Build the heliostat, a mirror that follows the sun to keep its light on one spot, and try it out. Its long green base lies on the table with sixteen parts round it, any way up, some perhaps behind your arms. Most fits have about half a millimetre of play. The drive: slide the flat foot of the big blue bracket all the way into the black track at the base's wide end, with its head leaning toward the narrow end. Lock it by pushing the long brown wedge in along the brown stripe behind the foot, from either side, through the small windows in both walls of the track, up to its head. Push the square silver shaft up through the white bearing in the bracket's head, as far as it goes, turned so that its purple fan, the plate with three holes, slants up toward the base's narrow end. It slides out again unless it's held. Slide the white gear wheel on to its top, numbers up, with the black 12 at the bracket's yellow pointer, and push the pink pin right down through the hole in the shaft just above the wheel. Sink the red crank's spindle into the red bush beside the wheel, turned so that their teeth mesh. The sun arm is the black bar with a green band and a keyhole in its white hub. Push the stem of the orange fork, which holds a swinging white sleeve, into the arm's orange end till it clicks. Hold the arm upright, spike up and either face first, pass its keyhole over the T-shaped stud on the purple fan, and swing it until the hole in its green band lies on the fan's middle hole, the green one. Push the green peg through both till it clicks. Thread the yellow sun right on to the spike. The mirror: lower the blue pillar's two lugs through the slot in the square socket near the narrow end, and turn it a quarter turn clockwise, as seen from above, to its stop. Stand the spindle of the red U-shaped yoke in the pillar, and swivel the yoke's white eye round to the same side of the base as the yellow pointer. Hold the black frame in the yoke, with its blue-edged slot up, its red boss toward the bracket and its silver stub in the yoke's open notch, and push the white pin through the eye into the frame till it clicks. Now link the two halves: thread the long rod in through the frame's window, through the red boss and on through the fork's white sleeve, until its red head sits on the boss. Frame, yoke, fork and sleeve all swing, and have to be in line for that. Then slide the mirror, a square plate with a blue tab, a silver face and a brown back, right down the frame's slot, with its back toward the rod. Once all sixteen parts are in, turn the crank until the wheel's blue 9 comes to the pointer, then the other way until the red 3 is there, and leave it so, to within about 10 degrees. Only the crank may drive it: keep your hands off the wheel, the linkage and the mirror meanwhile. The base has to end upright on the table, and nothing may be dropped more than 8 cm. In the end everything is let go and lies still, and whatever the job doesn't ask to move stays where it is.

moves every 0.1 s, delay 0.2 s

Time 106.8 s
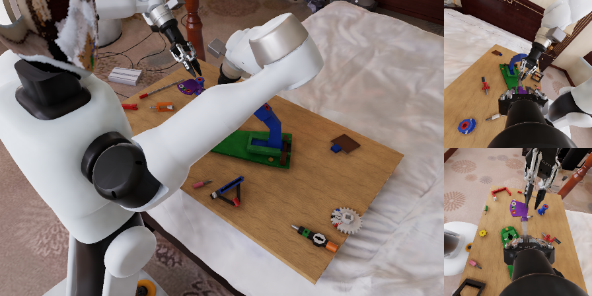C544 R492687501472588539559483579014e530580392 L480669513551565444453466419035e362610512

L498501502
L499501502
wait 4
R497497489498502501490 L500500500500500500486
R494495478496504502490 L500500500500500500486
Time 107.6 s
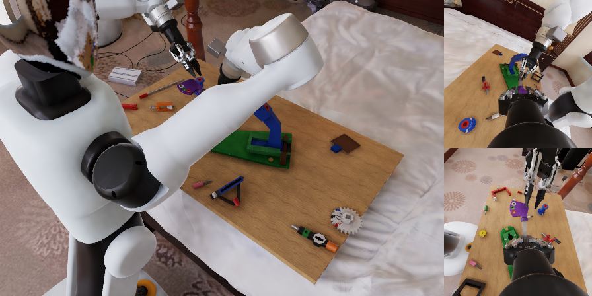C544 R492687501472588539559483579014e530580390 L480669513551565444453466418035e362610512

R493493470495505502490 L500500500500500500491
R492492466494505502490 Le503491499
R492492467494505502490 Le504489499
R495493466493506503490e493479482 L502500496503502497500
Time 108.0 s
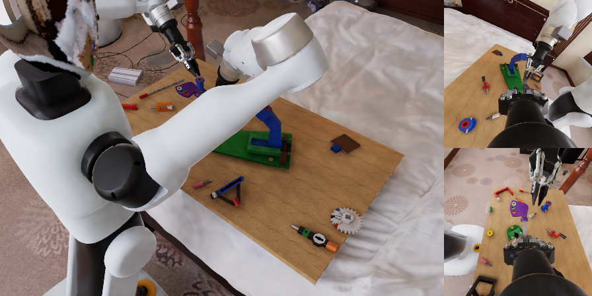C544 R490685490472589535565491575014e530576385 L479670513551565443453466419023e361609512

R498494464492507503490e489475482 L503501492505504492500
R502494463492507502490 L502502488506505490500
R503495463491508503490 L502502487507505490500
R505496463490510504490e488479483 L503501486507505489500
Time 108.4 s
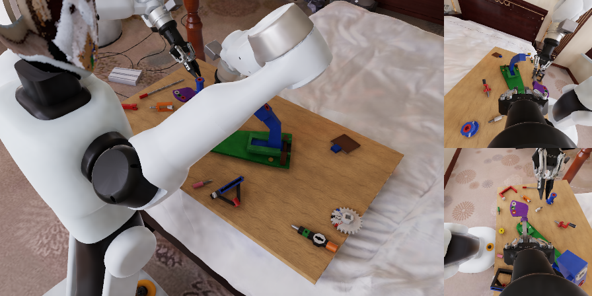C544 R488683476470591528572502569014e528569378 L480670512555564446447476418023e359609511

R505497470492508503490e483476490 L502501487505504491500
R510498470491508502490 L501502486505504490500
R511498467489510504490 L503501485507506487500
R509498477492507503490e486485496 L501502488505504491500
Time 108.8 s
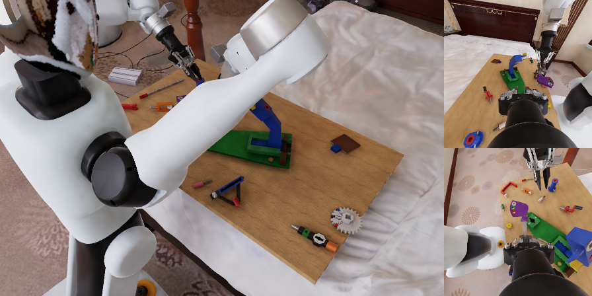C544 R490681462468593520580515558014e524562372 L482671508561561449440493420023e354611510

R513500480492508504490e483483503 L502502487505504491500
R520501474488511504490 L504501484508506487500
R530503476487513504490 L503503481508506486500
R531503482487513505490e493497513 L503502481508506486500
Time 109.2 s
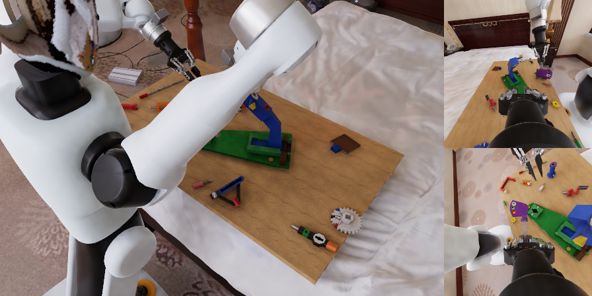C544 R494681453464593512585527546014e520558371 L482672505566557451436509424023e349614508

R536507490488513505490e492499525 L503502482507506487500
R540509495488512503490 L503501482507506487500
R530507498492508502490 L502501486504504491500e494508498
R515504500497503501490 L501502485504505491500e495509498
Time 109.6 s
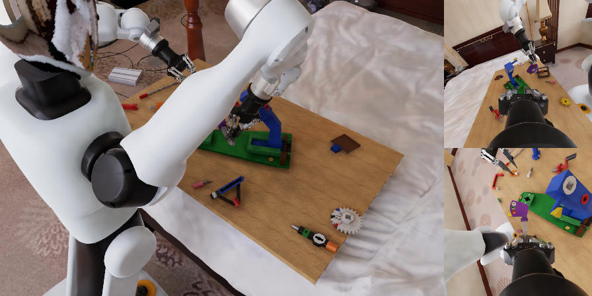C544 R507683446457590500588542521014e518558377 L484673498573549453434535434023e345617506

R504501499e482491518 L504501484507506487500
Re476487521 L503502481508506485500
R504500498 L503502480508507486500
R502499499 L502502480507507486500
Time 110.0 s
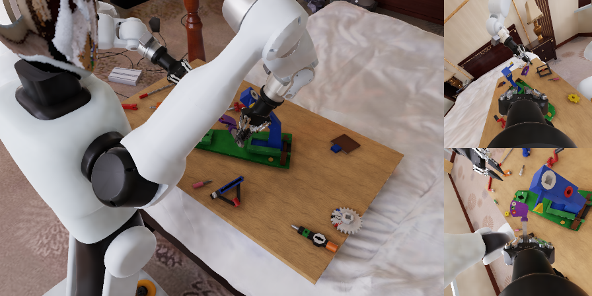C544 R511684446456590499588543518014e517559382 L485674494578542453437554444023e343620506

L503502481507507486500
Re487494510 L502504480507507487500
Re486494512 L503503481507506486500
L503502479507507486500e502513501
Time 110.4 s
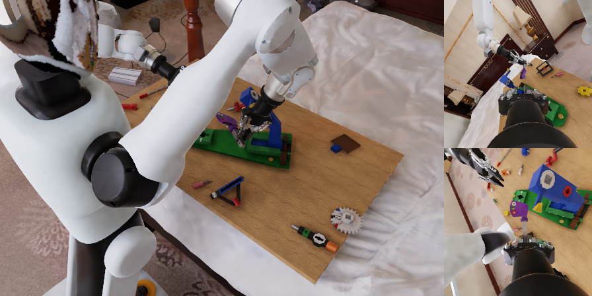C544 R511684446456590499588543518014e514557385 L487675488581532451446573459023e342623505

L502502479507507486500e503514501
L506500483503505490500
L507500486500503496500
L507500489
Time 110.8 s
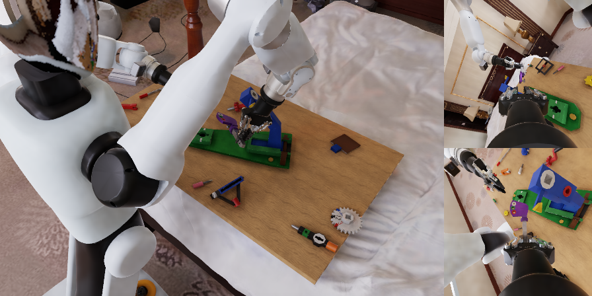C544 R511684446456590499589543518014e512556387 L488677482582523448458586472023e343627506

L505500491500501498500
L505500489500502498500
Re495498504 L505500489499502498500
Re495498504 L505500490499502498500
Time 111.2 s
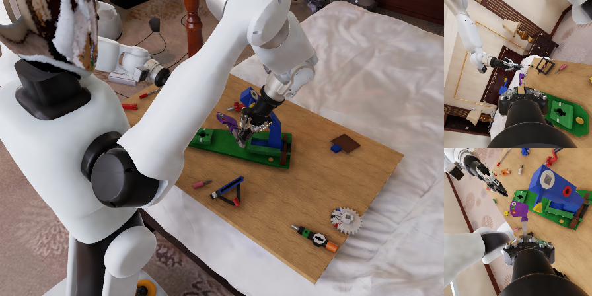C544 R511684446456590499588543518014e511556387 L490677480582522447460588475023e345628507

L503501492
L501499495
L500499497
L500499497
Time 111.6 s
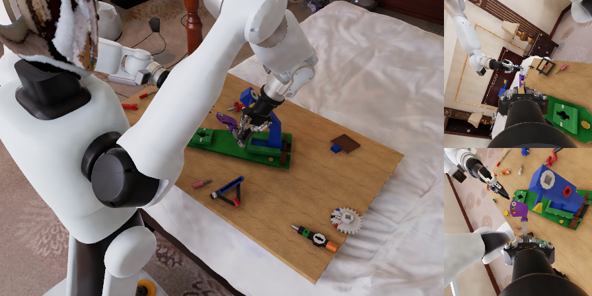C544 R511684446456590499589543518014e510556388 L492678478582521447461589476023e347629508

L500499496
L500499496
L499499497
L499499498
hold
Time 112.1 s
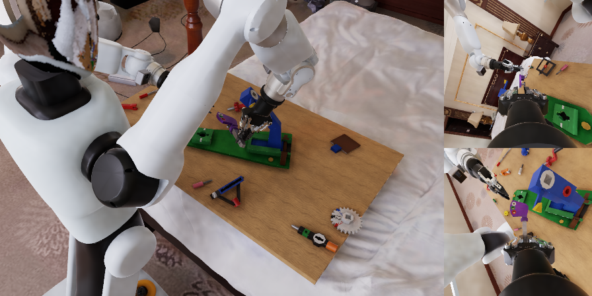C544 R511684446456590499588543518014e510556388 L492678478582521446461589475023e347629508

hold
hold
L511502493
L519503487
L517504487
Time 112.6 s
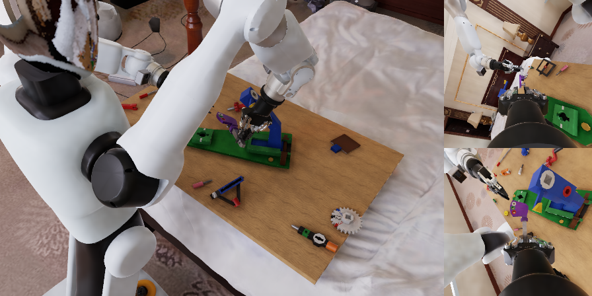C544 R511684446456590499588543518014e510556388 L493678477582520446461589475023e349629508

L513504491
L512504493
L511503494
L509503496
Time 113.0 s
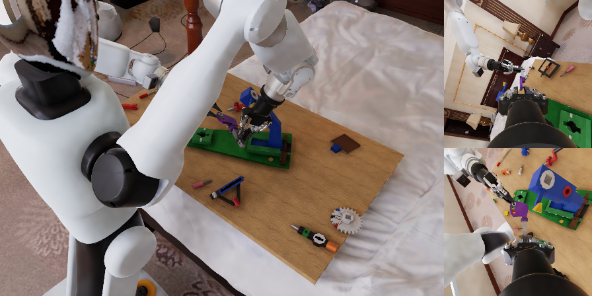C544 R511684446456590499588543518014e510556388 L500679472581520445461589475023e354630510

L507502497e505508501
L506502498e504508500
L507502498
L507503498
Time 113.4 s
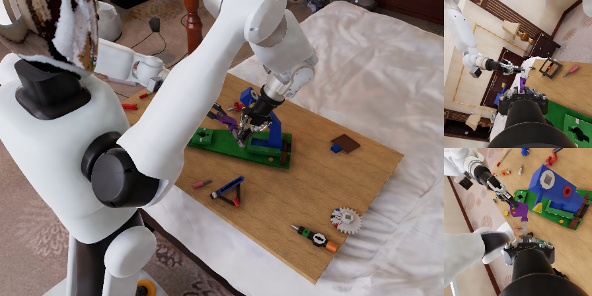C544 R511684446456590499588543518014e510556388 L503679470581520445461589474023e357632511

L506503498
L503502500
hold
L501501502
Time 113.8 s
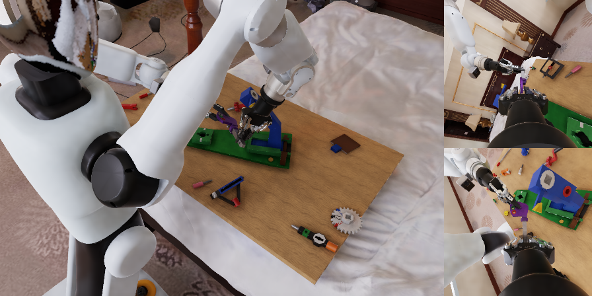C544 R511684446456590499588543518014e510556388 L505680468581520445461589475023e359633512

L501501502
L501501502
hold
hold
L500500501500500499477
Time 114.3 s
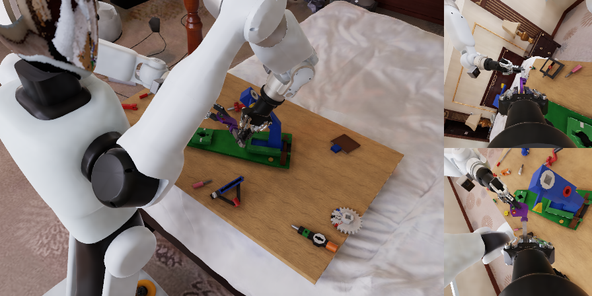C544 R511684446456590499588543518014e510556388 L505680469581520446461589475023e359633512

L500500500500500499477
L499500500500500500487
L500499500500500500493
L500500500500500500493
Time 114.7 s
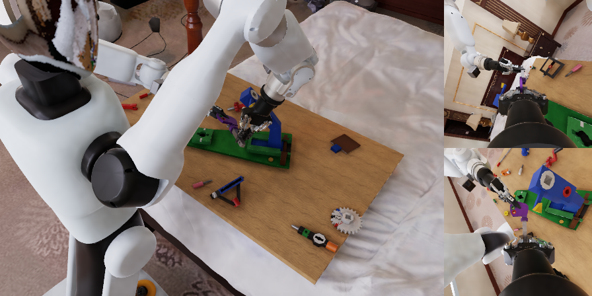C544 R511684446456590499588543518014e510556388 L505680469582520446462589475008e359633512

L500500500500500500493
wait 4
R500501500500500500516
R500501500500500500516
R500501500500500500513
hold
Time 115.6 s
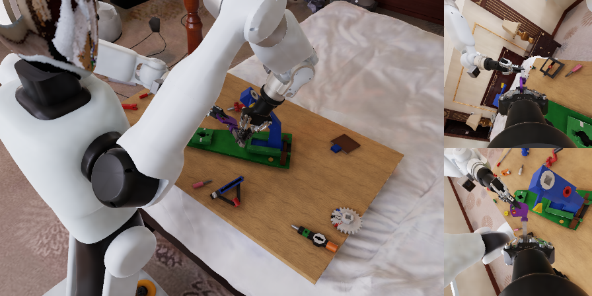C544 R511684446456590499588543518025e510556388 L505680469582520446461589475008e359633512

hold
hold
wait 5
R506489499500500499515
R512478499500500499515
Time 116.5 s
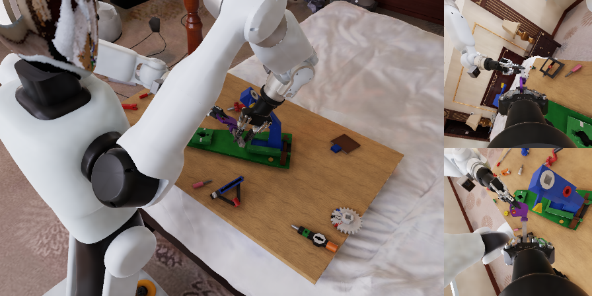C544 R511684446456590499588543518028e510555388 L505680469582520446461589475008e359633512

R524477496500495496511
R531483490499490492500
R525489492499492493500
R525494491499490493500e501499497
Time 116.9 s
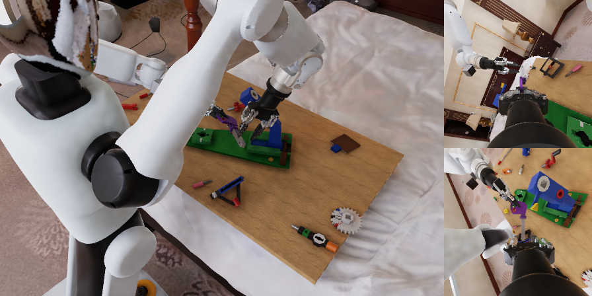C544 R519677443462592495589538524043e509554386 L505680469582520446461589475008e359633512

R530500485498486491500e504501495
R518500493499491494500
R517502492499491494500
R527505486498487491500
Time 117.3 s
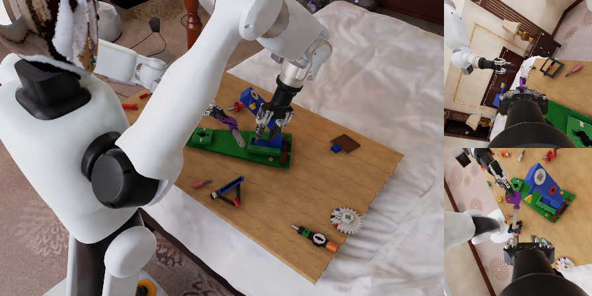C544 R529676438473595488588530537043e508553385 L505680469582520446461589475008e359633512

R519504489499491494500e507502492
R518505489499491494500e511503489 L496503503493497501493
R524509486498487492500 L492505506486494503493
R516507490498491495500 L491508505489496503493
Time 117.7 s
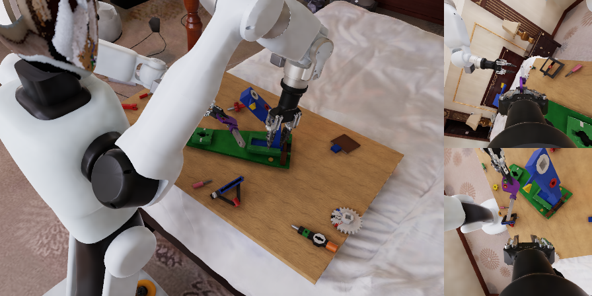C544 R539678433486598483584521550043e509553384 L505680470583518447462588471008e358634511

R517508488498491495500e508503492 L491507504490497503493
R527511484498487491500e511504488 L491506506486495504493
R516510489499491495500 L492509506489495503493
R514510489499491495500 L492509505489496503493e490509495
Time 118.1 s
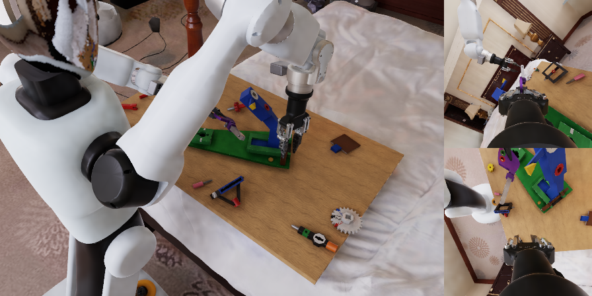C544 R550682428501598478576513564043e511554382 L502682472586512450461578452008e356635510

R525512486498487492500 L491507506486495504493e488510494
R518510486498491494500e510504489 L492506506490495503493
R518511486498491494500e512506487 L492505505490495502493
R522515486499488493500 L492504505486495503493
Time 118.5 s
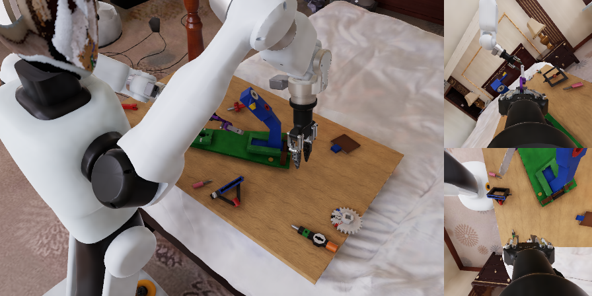C544 R558686423513596477567508574043e514555380 L499685475588509454461568438008e352638509

R516513488499490494500 L492506504489496503493
R517514485498491494500 L491507503490496503493
R523516484498488493500 L491506504487495503493
R518515484497491494500e510507493 L491507503489496503493e490507494
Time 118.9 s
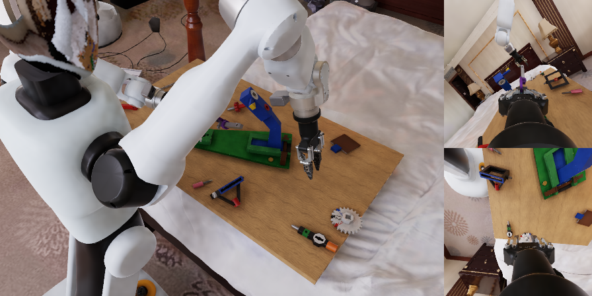C544 R567691419527594480555502584043e517557377 L497686477591505460464555425008e349639507

R517517484497491494500e512509493 L492506502489497503493e490508493
R520520486499489493500 L492504505487495503493
R517519484498491494500 L492504505489496502493
R516522485498493496500 L492505503490496502493
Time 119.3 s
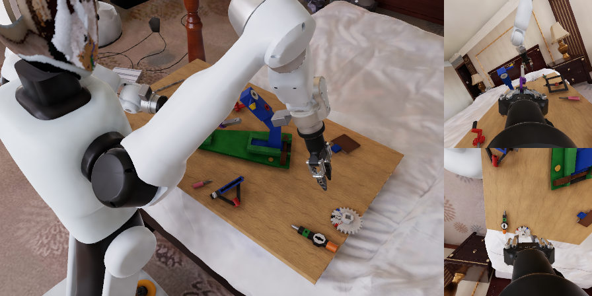C544 R577698414541590483540499591043e520560376 L494689480594502466467538414008e346640505

R519525488498493496500 L492507504488495503493
R519526485498495496500 L492507504488496503493
R511515491499498498500 L495504500494499502493e493505495
R504504496 L495505505491497502493e491506494
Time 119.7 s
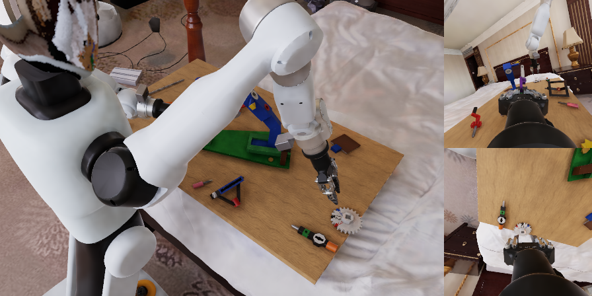C544 R584707409548587486531499595043e523563378 L491691482596501472472522407008e344641504

R502499500 L493506511485493503493
L497508512489495503493
L503506510495499501493
L506504511497499500493
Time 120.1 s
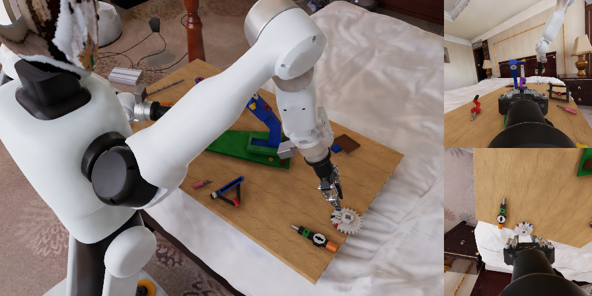C544 R585708408548587485531499595043e525565378 L489694486598501478478507403008e342642503

L505502510
L504501507499500500493e499509497
L504500506498500500493e498509496
L504501507
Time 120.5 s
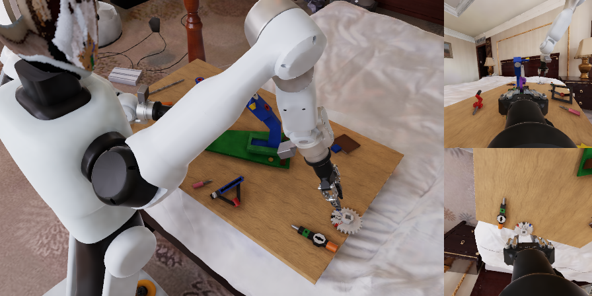C544 R585708408548587485531499595043e525565378 L491695489598501479479504402008e343644503

L504502506499499500493
L503502506498499501493
L501501503
hold
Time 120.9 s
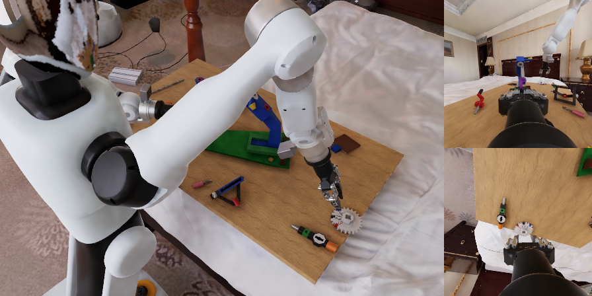C544 R585708408548586485531499595043e525565378 L493696492598501480480500402008e343646502

hold
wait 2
L502496500
L503494501
L503493501500499500493
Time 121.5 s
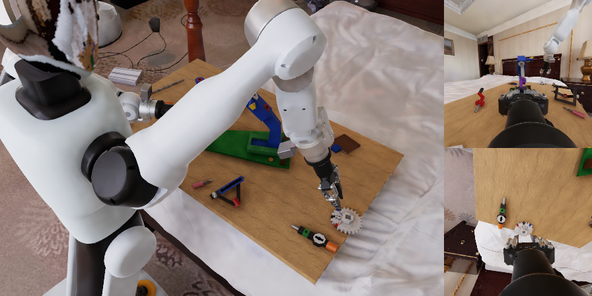C544 R585708408548586485531499595043e525565378 L493696492598501480480500402008e344646502

L503493498
L504494497
L505494499
L505494499e498506497
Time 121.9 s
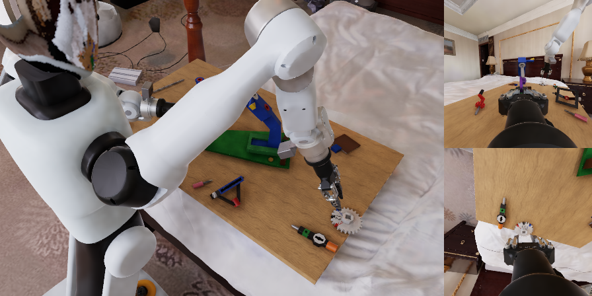C544 R585708408548586485531499595043e525565378 L494694492598501481481500402008e344646502

L505493498e498507497
L505494497
L506493497
L506494497
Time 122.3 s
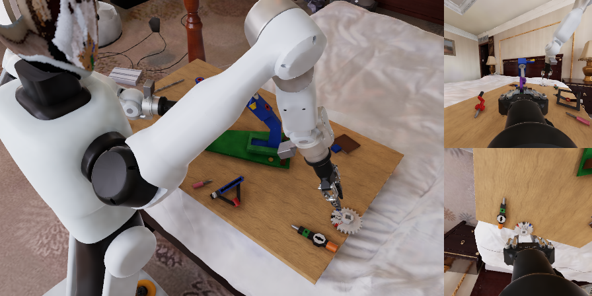C544 R585708408548586485531499595043e525565378 L496692492598502481481500402008e343647502

L506494498
L505494498
L505494498
L505493497
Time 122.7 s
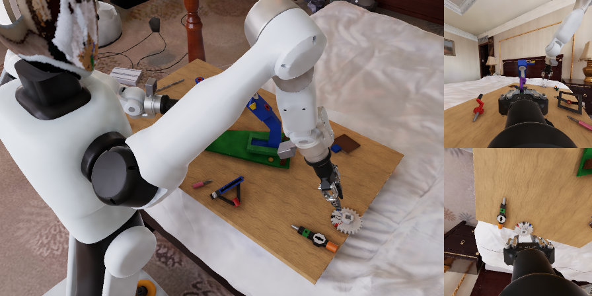C544 R585708408548586485531499595043e525565378 L498690492598502481481500402008e344647502

L506493497
L506493498
L506494498
L505494498e500505498
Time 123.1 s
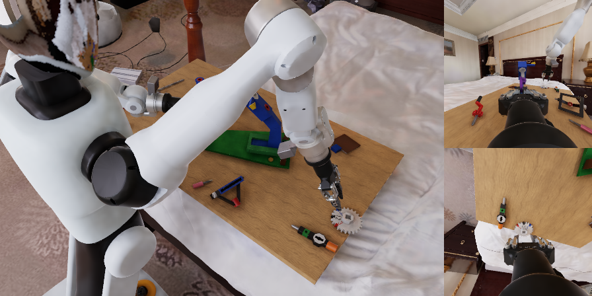C544 R585708408548586485531499595043e525565378 L501688492598502481481500402008e345648502

L505494498e500505498
L505494498
L505494497
L506493497
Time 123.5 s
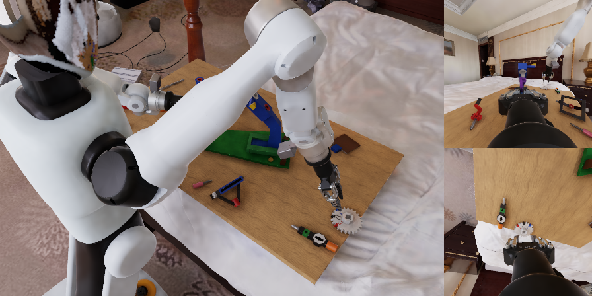C544 R585708408548586485531499595043e525565378 L503686491598502481481500402008e346649502

L506493498
L505494498
L505494498
L505494498
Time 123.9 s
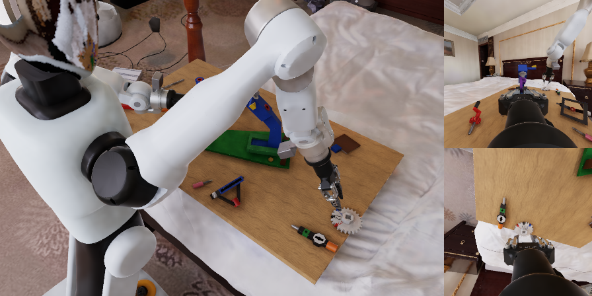C544 R585708408548586485531499595043e525565378 L505684491598502481481500402008e347649503

L506493498
L506493498
L505493498
L505494498
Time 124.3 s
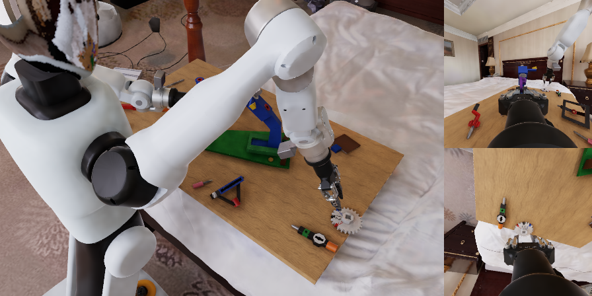C544 R585708408548586485531499595043e525565378 L507682491598502481481500402008e348649503

L506494498
L506493497
L505493498
L505493498
